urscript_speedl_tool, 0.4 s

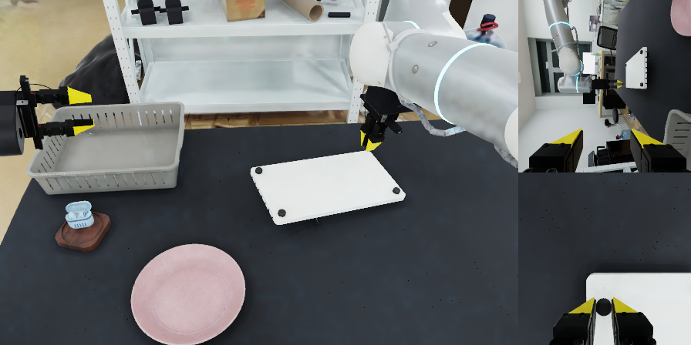R 238 640 749, -13 99 -5, 35 0 -94, 15. L -311 446 622, 93 17 33, -17 98 -5, 46. Camera 704, -1 70 72, 100 1 0

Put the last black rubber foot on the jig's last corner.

speedl(in_tool([0.017, -0.008, 0.015, 0.00, 0.00, 0.00]), a=5) # right
rq_move(230) # right
speedl(in_tool([0.000, 0.000, 0.000, 0.00, 0.00, 0.00]), a=5) # left
rq_move(118) # left
